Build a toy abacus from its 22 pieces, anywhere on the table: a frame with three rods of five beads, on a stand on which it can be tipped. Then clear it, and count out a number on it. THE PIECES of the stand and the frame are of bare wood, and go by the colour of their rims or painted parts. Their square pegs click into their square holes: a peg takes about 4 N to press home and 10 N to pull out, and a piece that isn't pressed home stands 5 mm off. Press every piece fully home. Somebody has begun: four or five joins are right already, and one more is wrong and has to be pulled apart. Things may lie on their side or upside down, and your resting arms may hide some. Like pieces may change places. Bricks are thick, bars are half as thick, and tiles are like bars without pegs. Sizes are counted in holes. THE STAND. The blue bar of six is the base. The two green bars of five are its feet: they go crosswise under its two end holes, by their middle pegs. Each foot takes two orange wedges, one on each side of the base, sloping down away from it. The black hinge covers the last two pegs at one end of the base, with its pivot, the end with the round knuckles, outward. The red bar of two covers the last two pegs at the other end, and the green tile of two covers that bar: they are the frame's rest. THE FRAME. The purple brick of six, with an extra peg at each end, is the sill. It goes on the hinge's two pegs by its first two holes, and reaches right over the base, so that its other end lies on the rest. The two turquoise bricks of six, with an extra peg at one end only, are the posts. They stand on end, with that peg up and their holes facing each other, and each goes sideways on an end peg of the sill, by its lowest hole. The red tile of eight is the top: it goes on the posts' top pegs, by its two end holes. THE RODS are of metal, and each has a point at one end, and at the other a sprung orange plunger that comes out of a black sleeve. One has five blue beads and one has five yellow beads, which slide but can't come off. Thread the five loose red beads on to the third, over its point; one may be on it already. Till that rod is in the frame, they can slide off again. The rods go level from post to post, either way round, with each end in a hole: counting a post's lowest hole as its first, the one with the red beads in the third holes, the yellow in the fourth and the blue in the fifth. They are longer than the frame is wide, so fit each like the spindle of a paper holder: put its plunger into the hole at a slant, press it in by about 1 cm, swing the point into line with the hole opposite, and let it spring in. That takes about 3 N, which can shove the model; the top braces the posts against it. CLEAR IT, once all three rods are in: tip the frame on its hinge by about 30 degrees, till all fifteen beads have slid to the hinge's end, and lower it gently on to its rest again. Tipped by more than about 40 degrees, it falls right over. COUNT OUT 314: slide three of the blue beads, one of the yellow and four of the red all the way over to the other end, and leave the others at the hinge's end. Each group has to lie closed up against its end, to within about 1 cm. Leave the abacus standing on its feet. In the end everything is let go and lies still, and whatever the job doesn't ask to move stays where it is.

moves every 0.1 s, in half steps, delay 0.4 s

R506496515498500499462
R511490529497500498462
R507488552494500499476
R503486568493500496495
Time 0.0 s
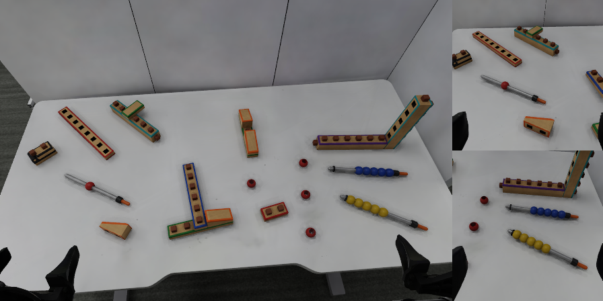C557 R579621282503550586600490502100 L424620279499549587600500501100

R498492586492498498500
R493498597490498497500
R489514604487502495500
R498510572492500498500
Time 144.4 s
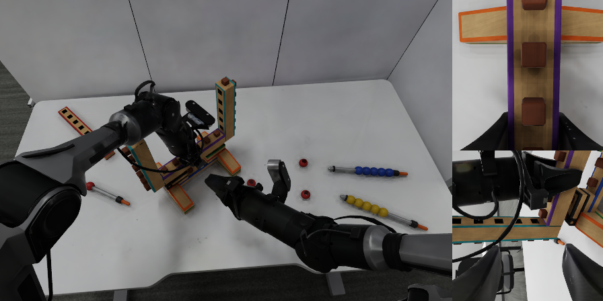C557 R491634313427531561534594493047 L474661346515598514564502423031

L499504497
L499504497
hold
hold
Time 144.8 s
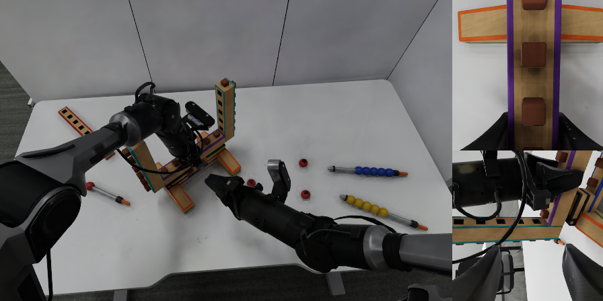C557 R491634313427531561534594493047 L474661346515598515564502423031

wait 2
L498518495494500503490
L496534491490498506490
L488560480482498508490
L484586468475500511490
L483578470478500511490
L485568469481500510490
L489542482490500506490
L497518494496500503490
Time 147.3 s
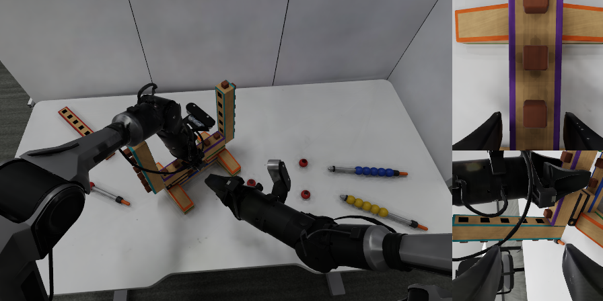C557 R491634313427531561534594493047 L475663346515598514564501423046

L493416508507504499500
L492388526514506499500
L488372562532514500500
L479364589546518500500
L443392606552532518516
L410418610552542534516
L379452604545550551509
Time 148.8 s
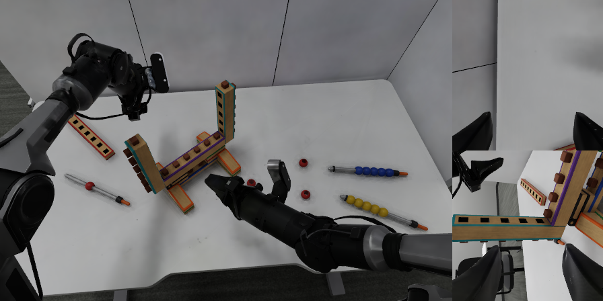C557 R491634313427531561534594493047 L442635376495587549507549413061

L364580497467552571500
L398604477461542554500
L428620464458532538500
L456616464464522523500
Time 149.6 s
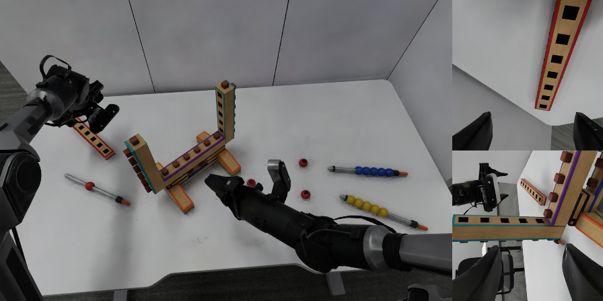C557 R491634313427531561534594493047 L400654378465584540437511423061

L496522500
L497510501
L497508501
L496508500
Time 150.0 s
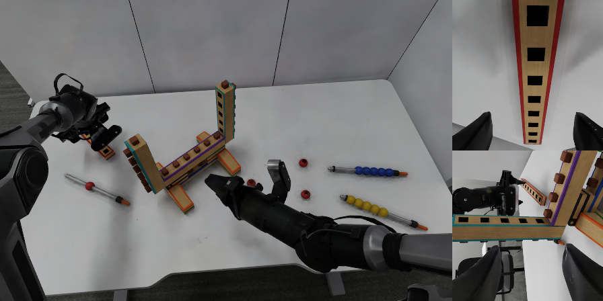C557 R491634313427531561534594493047 L399667374464587534432501427061

L497508501
L498504499
hold
hold
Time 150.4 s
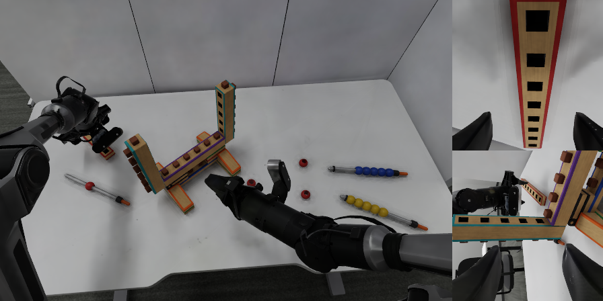C557 R491634313427531561534594493047 L398669374464586535432501427061

hold
L500516500
L500530500
L500542500
L500546500
L500542500
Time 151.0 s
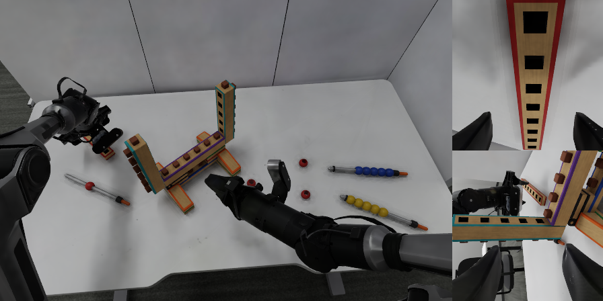C557 R491634313427531561534594493047 L398670374463586535432500427061

L500536500
L500522500
L499510502
L499502502498500499460
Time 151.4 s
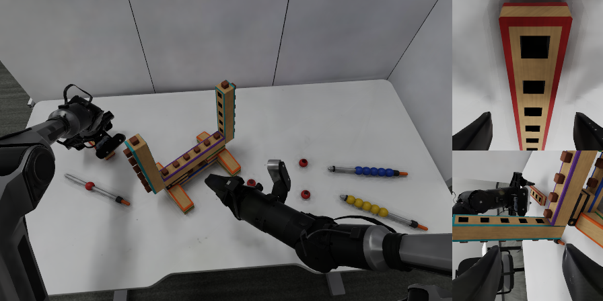C557 R491634313427531561534594493047 L398676374463586534432500427061

L500502500498500499460
L500500500498500499460
L502500501500500500470
L502500501500500500470
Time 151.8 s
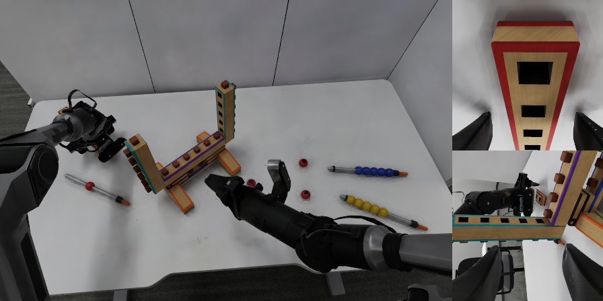C557 R491634313427531561534594493047 L398679374463586535432500427055

L502500501498500499470
hold
hold
hold
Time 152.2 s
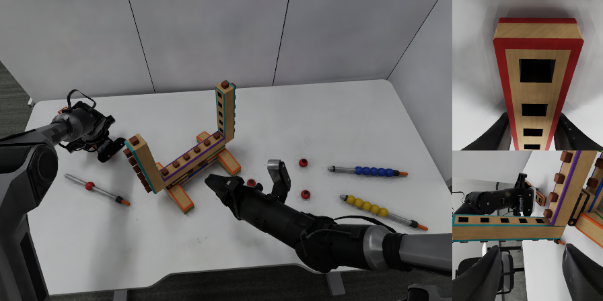C557 R491634313427531561534594493047 L397679374463586534432500427031

hold
R501486507512496495500 L498474499
R499474513522490489500 L498448499500498500490
R500456521540484479500 L518416508510490490490
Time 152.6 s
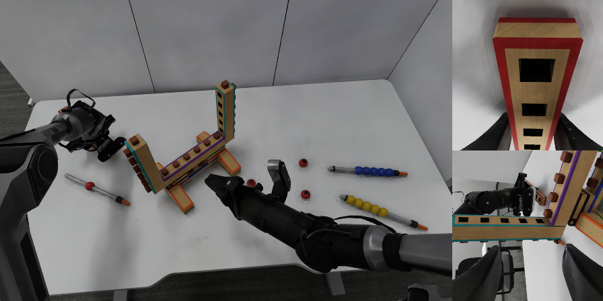C557 R491634313427531561534594493047 L398679375463586535432501427031

R500440528551480474500 L537386516522480481490
R505426532566476464500 L566360530536468465490
R511420538577474456500 L589348534544460454490
R518420542584476449500 L606346532547454441490
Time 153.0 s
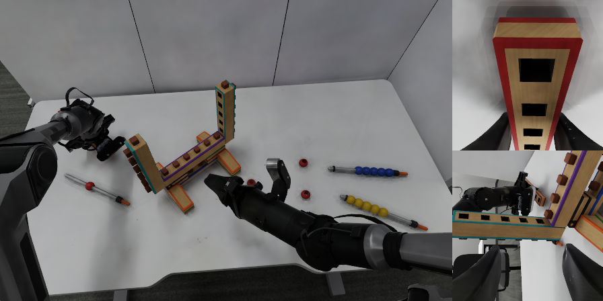C557 R491633314426530560538592500047 L398678374464587533432499426031

R524422548589480444500 L611348528549452433490
R525430549583486446500 L615350519546452427490
R524436550578490447500 L618350511540454424490
R510452552561494456500 L622354495533456417490
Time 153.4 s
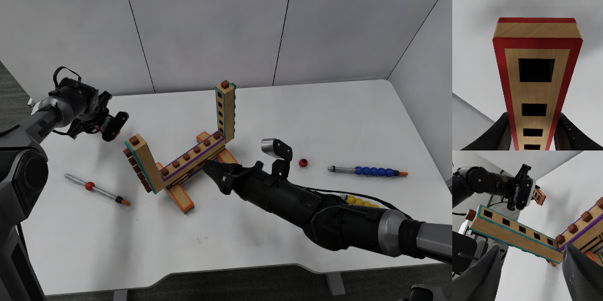C557 R491622319423523559552577538047 L407659378473587541448522418031

R497466554547496465500 L627358482528456414490
R483482546527498481500 L628370464516458410490
R475496536512500491500 L629378454509460406490
R483502522 L629390437498462405490
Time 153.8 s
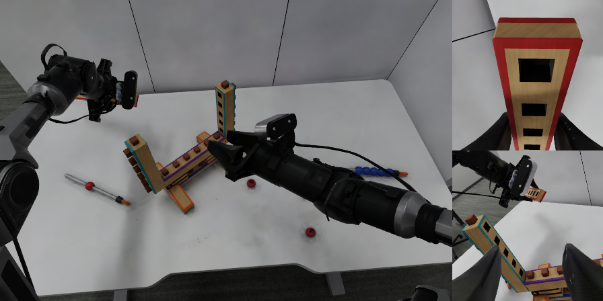C557 R494612327423519561563535569047 L425639381492583555485553417031

R492498514 L628400428490462403490
R498494508 L624420411476464404490
R499492506 L619436402467466403490
R499492506 L607446400461470411490
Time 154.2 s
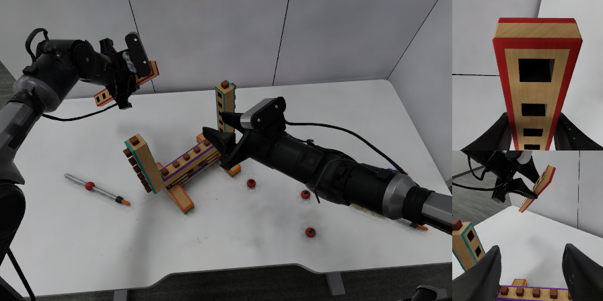C557 R491610333423518561564515575047 L446621376516577561531555423031

R499492506 L597450401458474419490
R500494504 L580454412462478433490
L566458420464482441490
L550464436471486454490
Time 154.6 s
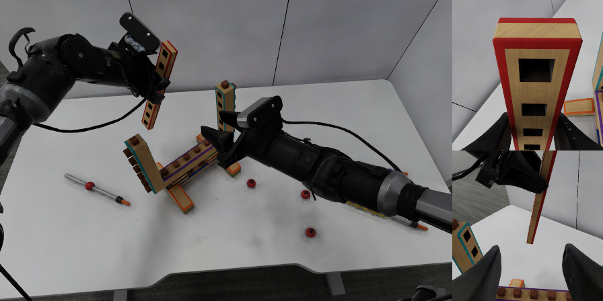C557 R491610334423518562564515575047 L466610364541571558567520428031

L538468445477488464490
L522476464486492476490
L512480479493494487490
L505484487498496492490
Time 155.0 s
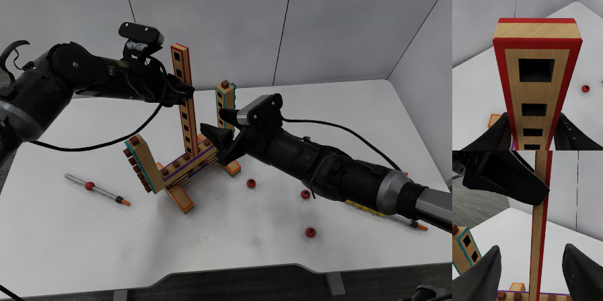C557 R491609334423517562564515575047 L478605351558565549575480437031

L501486489
L500486491
L500484491
L501486494
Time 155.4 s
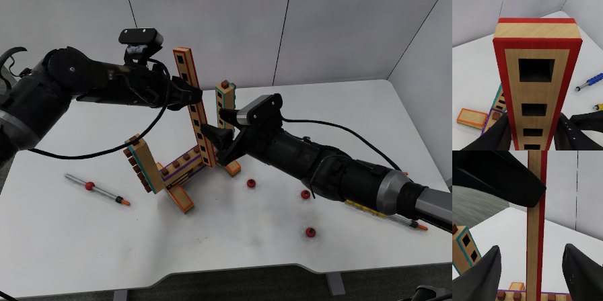C557 R491609334424517562564515575047 L482604346563562546575467443031

L502492497
L501496498
hold
hold
